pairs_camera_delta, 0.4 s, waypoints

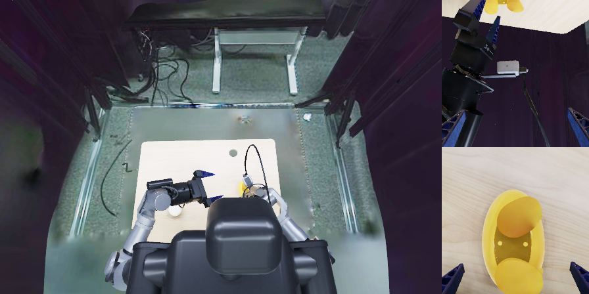R 150 245 1317, -17 0 99, 90 -40 16, 102. L -18 173 1119, 80 -7 60, -35 -86 37, 102. Camera 1365, -2 -39 -92

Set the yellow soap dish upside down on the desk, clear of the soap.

R: position x=+7 y=-16 z=-51 rotation rx=+0.0 ry=-0.1 rz=+0.0 grip=+1 | L: position x=+0 y=+0 z=+0 grip=+1
